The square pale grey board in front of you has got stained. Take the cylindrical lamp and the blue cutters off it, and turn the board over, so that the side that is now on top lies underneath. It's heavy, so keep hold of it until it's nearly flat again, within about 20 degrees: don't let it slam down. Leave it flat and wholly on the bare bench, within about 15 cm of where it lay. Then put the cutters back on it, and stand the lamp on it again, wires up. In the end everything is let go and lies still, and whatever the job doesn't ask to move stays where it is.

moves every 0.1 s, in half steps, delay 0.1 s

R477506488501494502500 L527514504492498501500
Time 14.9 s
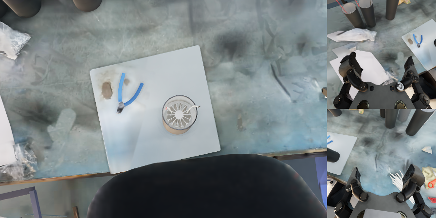C581 R608705301460556572588503547122e601689187 L388700283522557579596502472121e417686172

R455510477503488501500 L553530508484496503500
R441516469503486503500 L572536508482498504500e503496484
R462512479501492502500e505484465 L548520505490500501500e487486481
R462512481501492502500e514478464 L546522504488502502491
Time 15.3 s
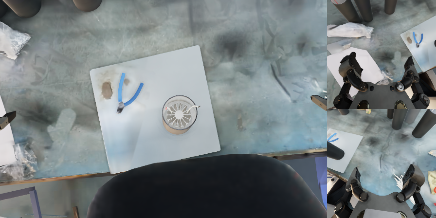C581 R598707297454554571585503553122e598689182 L399706284518566573597501475119e419686172

R453516471502486499500 L553530508482496504491
R443518466501484502500 L569532511480498504494
R463512478501492502500e508482472 L549516507490500501500e487494500
R462510481501492502500e513476470 L547518508490500501495e481490500
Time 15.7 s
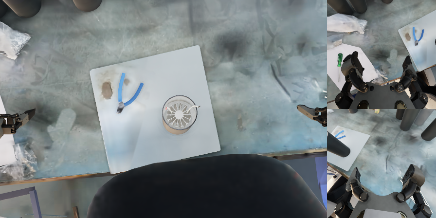C581 R590709292448552568580503560122e598686176 L409711285515574565598500478112e418686173

R450516470501486502500 L552530504483498506495
R441516467503484503500 L570532509482500504500
R464512480501492502500e513478475 L547516508490500501500
R464510480501492502500e524470476 L547518510490500501495e470490518
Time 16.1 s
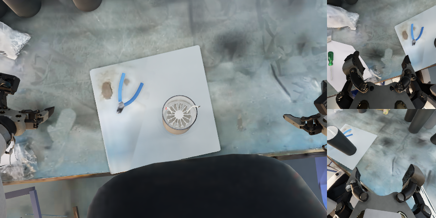C581 R581711287442550564575503566122e598683171 L419717286512581557598499480107e415686176

R452516469500486500500 L556528509484496503495e463490529
R440518465501486502500 L566534508480500504500
R462510479501492502500e513478483 L542520507488502502500
R462508481501492504500e526470483 L543518509490500501495e478494537
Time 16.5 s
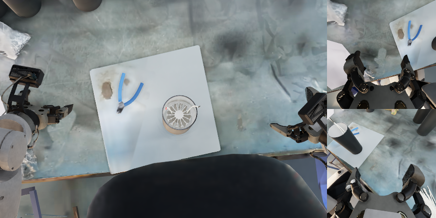C581 R572713283437548561570502571122e599680168 L429722288510587548598499483103e412686183

R452516469502486499500 L553530508484496503495e476496550
R440516465503484501500 L563534507481500506500
R462508479501490504500e520478491 L540520508489500504500
R462508481501492504500e532472494 L547518510488498502495e489496550
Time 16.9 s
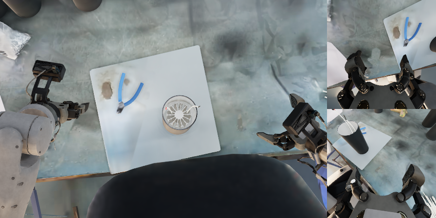C581 R564715279432545557565502576122e601678165 L438727289506591540599500484099e410686192

R452518469500486500500 L557528509482496502495e491496564
R441516467501484504500 L562532509481500506500
R464508480501490502500e525480500 L539520509490500503500
R462508481501492502500e537472503 L542520507490500501495
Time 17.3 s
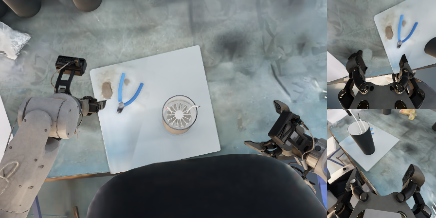C581 R556717274427544552559501581122e604675165 L448733290504595530599500487095e409685204

R450514468503486501500 L553530508484496503495e475466586
R445514465501486504500 L554530510481498506500e479460597
R463508478501492502500e531480511 L526518510490500508500
R469506483501492502500e544474517 L524514509491500505494
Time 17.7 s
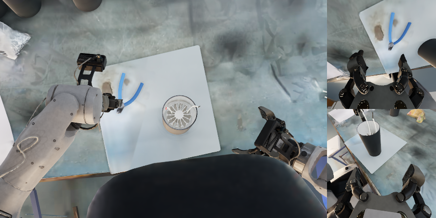C581 R546720269423542547552500585122e608671165 L458738291501598519600501490089e408680218

R469510476500488500500 L535518505490498501494
R471510482500492500500 L536514507492500501500
R477506488501494502500e526486517 L528512503492500501500e509484539
R480502492e531482519 L522508503494500502500e503482535
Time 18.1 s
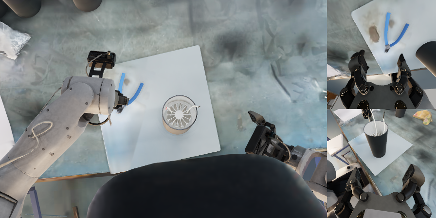C581 R542721267420541544548500587122e612669167 L464741291501599512600500491085e409679224

R486508488499494498500 L516506505497500503500
R488506489 L516506503
R489502493 L518506503497500499500
R490500495501498502500e514492512 L515504501496500499500e499480528
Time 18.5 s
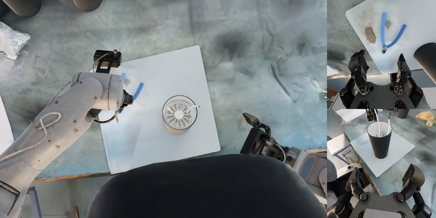C581 R539722265419541542546500589122e616667170 L467743292500600510600501492085e410676230

R490502495e518490515 L517504501e496474533
R491506490500496500500 L502504506499500503500
R494504494 L495504504
hold
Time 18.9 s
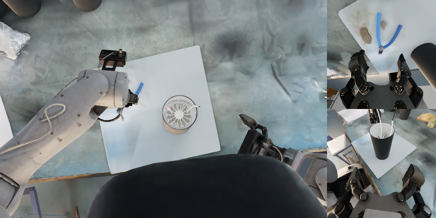C581 R538722264419541541545500589122e618666171 L468743292499600509600501492085e410674233

hold
hold
hold
R473502513 L499512492500508500485
R445506526 L497522484500518500485
